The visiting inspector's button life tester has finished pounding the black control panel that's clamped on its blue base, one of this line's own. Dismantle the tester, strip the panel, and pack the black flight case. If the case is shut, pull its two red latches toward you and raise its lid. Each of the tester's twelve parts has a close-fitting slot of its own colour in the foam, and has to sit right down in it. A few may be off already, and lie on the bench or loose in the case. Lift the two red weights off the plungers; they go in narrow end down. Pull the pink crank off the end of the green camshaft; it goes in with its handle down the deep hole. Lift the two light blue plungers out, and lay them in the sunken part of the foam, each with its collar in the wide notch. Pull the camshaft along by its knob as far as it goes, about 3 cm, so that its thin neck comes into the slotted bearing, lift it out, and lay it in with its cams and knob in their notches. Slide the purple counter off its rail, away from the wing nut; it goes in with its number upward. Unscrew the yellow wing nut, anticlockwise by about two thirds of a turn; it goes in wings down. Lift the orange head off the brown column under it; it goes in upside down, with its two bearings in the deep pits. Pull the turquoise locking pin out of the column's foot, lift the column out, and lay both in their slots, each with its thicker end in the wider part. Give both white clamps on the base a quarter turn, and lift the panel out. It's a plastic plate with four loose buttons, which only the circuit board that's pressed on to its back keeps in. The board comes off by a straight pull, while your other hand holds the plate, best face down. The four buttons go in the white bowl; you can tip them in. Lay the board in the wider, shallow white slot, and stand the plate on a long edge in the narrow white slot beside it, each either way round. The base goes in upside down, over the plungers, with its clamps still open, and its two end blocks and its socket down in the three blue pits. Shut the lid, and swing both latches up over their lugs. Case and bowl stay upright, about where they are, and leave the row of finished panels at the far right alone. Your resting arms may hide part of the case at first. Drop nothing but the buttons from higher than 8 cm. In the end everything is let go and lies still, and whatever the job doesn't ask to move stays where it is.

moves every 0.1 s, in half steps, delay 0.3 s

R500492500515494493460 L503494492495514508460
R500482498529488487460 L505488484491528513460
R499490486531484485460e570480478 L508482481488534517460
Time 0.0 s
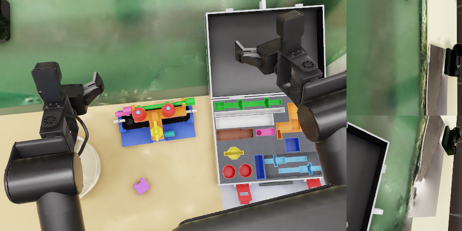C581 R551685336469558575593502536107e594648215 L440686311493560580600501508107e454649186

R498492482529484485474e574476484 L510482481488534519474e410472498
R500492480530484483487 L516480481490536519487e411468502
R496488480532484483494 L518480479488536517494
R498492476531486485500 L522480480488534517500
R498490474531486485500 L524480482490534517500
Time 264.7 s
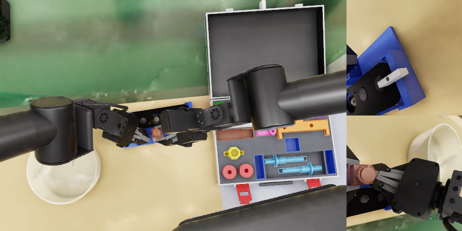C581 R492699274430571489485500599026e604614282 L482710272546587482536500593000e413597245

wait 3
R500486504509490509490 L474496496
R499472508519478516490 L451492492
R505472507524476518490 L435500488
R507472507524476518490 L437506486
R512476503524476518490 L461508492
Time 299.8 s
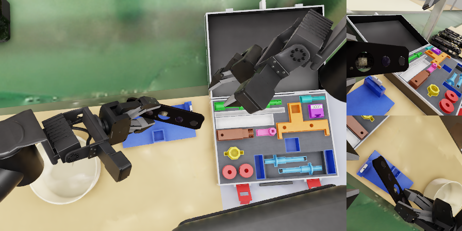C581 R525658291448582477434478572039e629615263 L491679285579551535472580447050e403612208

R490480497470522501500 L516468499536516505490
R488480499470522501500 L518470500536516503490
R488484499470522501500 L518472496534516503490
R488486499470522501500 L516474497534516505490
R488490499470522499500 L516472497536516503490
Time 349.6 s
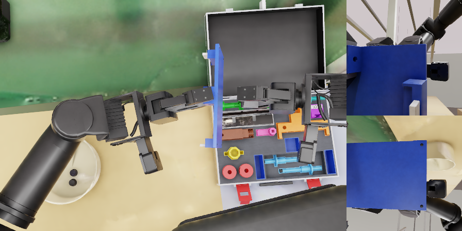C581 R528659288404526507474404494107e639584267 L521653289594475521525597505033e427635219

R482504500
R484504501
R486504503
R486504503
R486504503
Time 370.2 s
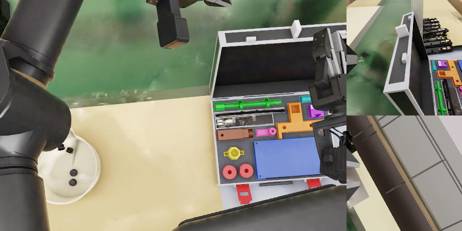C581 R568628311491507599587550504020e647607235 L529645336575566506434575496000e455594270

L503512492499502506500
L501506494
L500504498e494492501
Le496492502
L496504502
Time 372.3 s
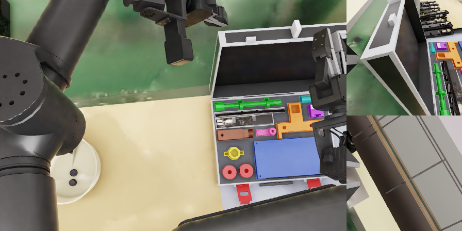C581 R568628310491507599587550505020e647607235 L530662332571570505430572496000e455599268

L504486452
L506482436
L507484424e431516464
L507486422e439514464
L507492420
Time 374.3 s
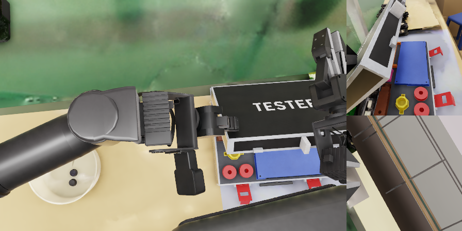C581 R568628310491507599587550505020e647607235 L535667271572569506431572496000e419619234

L505558442e502530460
L505558446e504530460
L504562450
L502566456
L502566458
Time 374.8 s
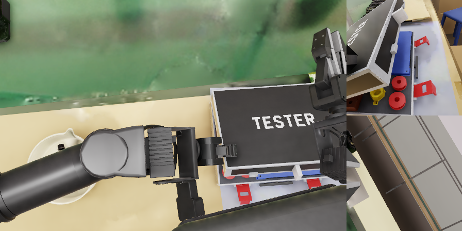C581 R568628310491507599587550505020e647607235 L536680259572569506431572497000e419625227

L501562466
L502556472
L504540482
L503524486
L503516492
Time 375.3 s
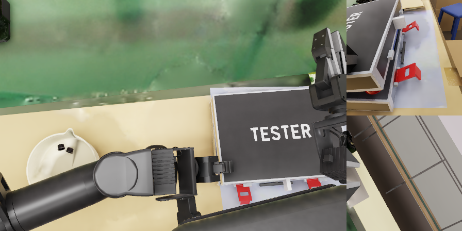C581 R568628310491507599587550505020e647607235 L536694252572569505431572496000e420629222

L503514492
L503510494
L503506494
L502478496
L502452496
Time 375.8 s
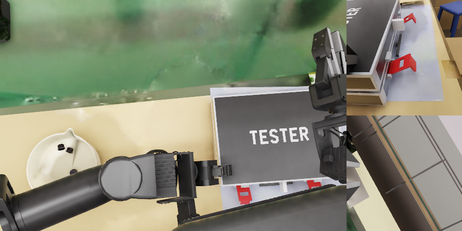C581 R568628310491507599587550505020e647607235 L536698251572569505431572496000e421630221

L502434500
L502434504
L502460502
L500486502
hold
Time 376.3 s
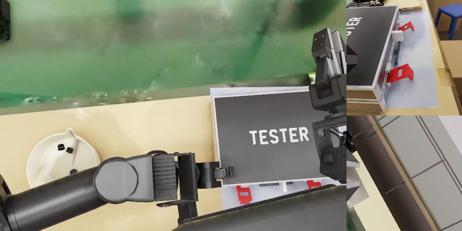C581 R568628310491507599587550505020e647607235 L536687250572570504431572495000e419628221

hold
hold
hold
R500506480489500513540
R498512460478498524540
R493526443471496528540
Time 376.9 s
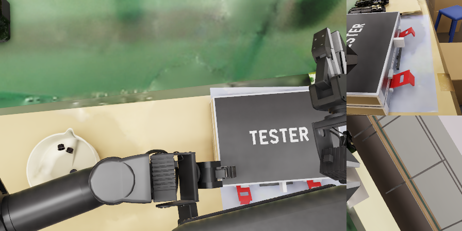C581 R568628310491508599586551504026e647606234 L536686250572569505431572495000e418628221

R490536437473496528540
R492530455482498519530
R492532457483500515516
R489538447482500519500
R487542441480498520500
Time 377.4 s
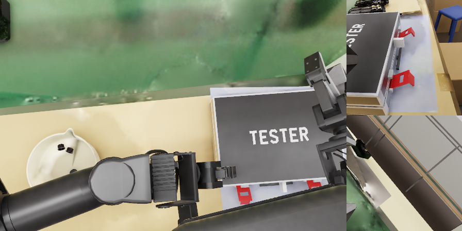C581 R567633298486524596574567494089e648606230 L536685250572569505431572495000e418628221

R487546441480498518500
R487548443480500516500
R487552441480500518500
R490536459487500513500
R490536457487498511500
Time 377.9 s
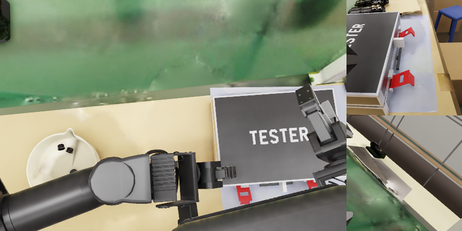C581 R564642286480534592563576485091e647609224 L536685250572569505431572496000e418628221

R486540451487498515500
R487552441483500515500
R490536459487500511500
R490536459487500511500
R486544453487500515500e493506469
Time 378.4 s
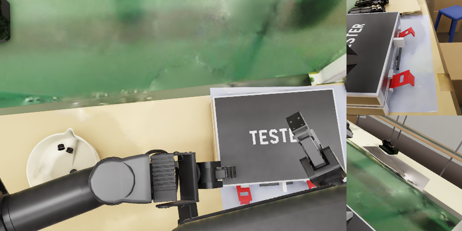C581 R560653273474543587553581476091e645612216 L536685250572569505431572496000e418628221

R483552442484498517500e491506467
R492536457487500509500
R490536459487500509500
R486544455487500515500
R483552446484498517500
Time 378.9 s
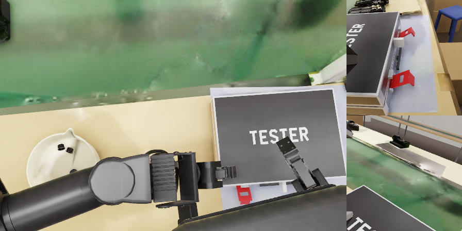C581 R558662263468548582545584468091e643614211 L536685250572569505431572496000e418628221

R487534465489498511500
R487532467489498511500e497498486
R483542460486500517500e497498484
R484550450482500517500
R489532467489500511500
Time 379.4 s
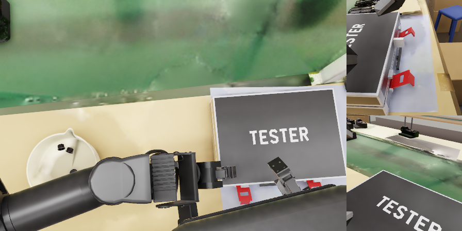C581 R554673253461552576535585460091e642615209 L536685250572569505431572496000e418628221

R489534467489498513500
R483548460484498519500
R485548463482498517500
R486540475484498517500
R489534483486500517500
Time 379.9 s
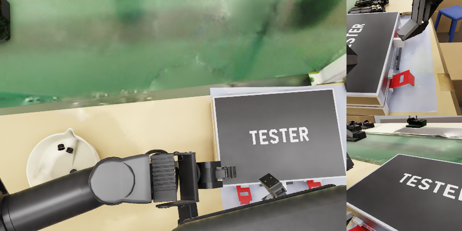C581 R550684241452556568523582448091e642615208 L536685250572569505431572496000e418628221

R493530489491500513500
R493524491491498509500
R496516496495498506500
R498512502495500508500
R498514500491500509500
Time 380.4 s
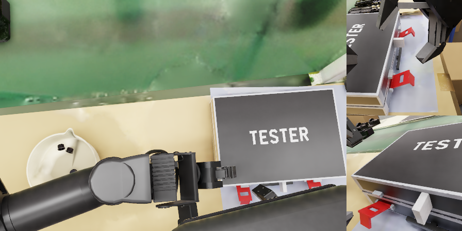C581 R547693235444558559513577437091e643614210 L536685250572569505431572496000e418628221

R498514504493500507500
R496514504493500507500
R496514502493500509500
R498512504495500510500
R500508504
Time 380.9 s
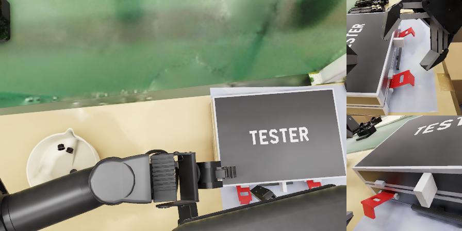C581 R546696234440558555507573432091e643614212 L536685250572569505431572496000e418628221

R502504504
hold
hold
hold
hold
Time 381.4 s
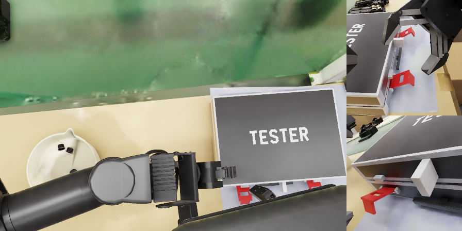C581 R546698234437556554504572430091e643614213 L536685250572569505431572496000e418628221

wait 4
R493520505498500500506
R489540511498498500506
R487542515
R487536515
R485526515
R482518517
R491508507500500500484
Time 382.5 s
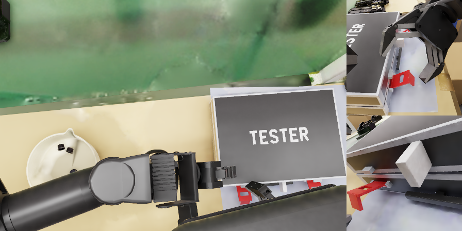C581 R544706236437557553505571430096e641618213 L536685250572569505431572496000e418628221

R502502496500500500484
R507492493490500499477
R508484495480500498486
R510480499484500499476
R510482503492500497480
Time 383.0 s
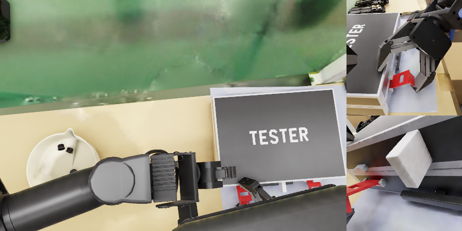C581 R542707238437558552505570428083e640620214 L536685250572569505431572496000e418628221

R509484509496500498473
R507484515500502500479
R506484519502502500471
R504484522504500498477
R504490520512500499472
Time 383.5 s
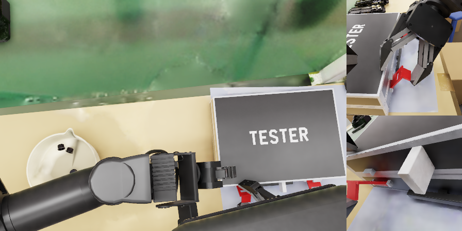C581 R544703237437563545506562422057e643615216 L536685250572569505431572496000e418628221

R504496518520502500479
R503500516516502499485
R503504512506502499490
R503502512502500498491
R503502512502500498492
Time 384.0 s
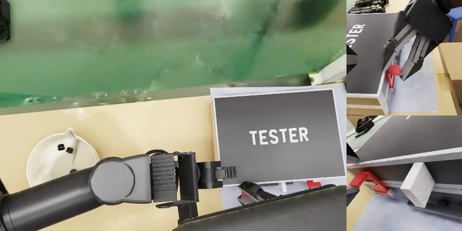C581 R544701238437559550505568426032e643615216 L536685250572569505431572496000e418628221

R503502512502502498525
R503502512502502498525
R501502506502500500518
hold
hold
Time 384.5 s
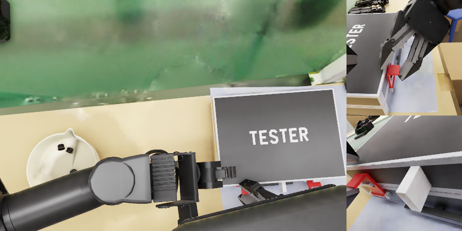C581 R545701240438559551505569428051e643615216 L536685250572569505431572496000e418628221

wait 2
R507488493
R515474485
R520468480
R520466480
R516450483
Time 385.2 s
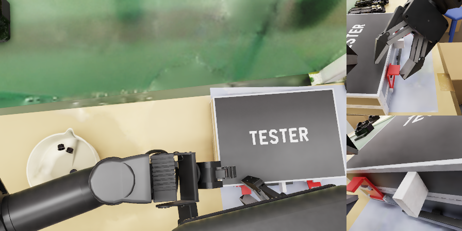C581 R546699239437558552505569428055e644613217 L536685250572569505431572496000e418628221

R511432487
R505454490e514470499
R501486492e505488492
R502502496
hold
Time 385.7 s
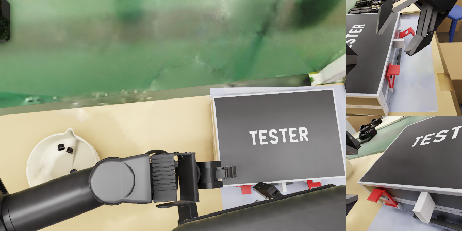C581 R549687236437558552505569428055e648605218 L536685250572569505431572496000e418628221

hold
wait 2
R529492493501504490533
R558486485502506480533
R554484479500506482522
R558494485499506484506
